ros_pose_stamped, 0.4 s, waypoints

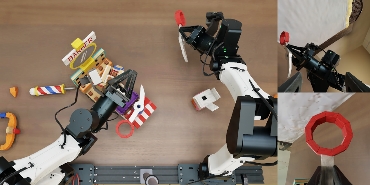R 484 -168 168, 69 61 -38, 3 -56 -83, 15. L 279 14 272, 75 -62 22, -44 -22 87, 51. Camera 32 -2 896, 29 -1 -96, 0 -100 1
right_pose: {position: {x: 0.4841, y: -0.1679, z: 0.1678}, orientation: {x: -0.816, y: 0.161, z: -0.336, w: 0.441}}
right_gripper: {position: 0.0153}
left_pose: {position: {x: 0.2795, y: 0.0142, z: 0.2716}, orientation: {x: 0.612, y: 0.128, z: 0.487, w: 0.610}}
left_gripper: {position: 0.0513}

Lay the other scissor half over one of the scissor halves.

right_pose: {position: {x: 0.4608, y: -0.1289, z: 0.2389}, orientation: {x: -0.735, y: 0.184, z: -0.347, w: 0.552}}
right_gripper: {position: 0.0000}
left_pose: {position: {x: 0.2890, y: 0.0061, z: 0.2920}, orientation: {x: 0.585, y: 0.133, z: 0.492, w: 0.631}}
left_gripper: {position: 0.0515}
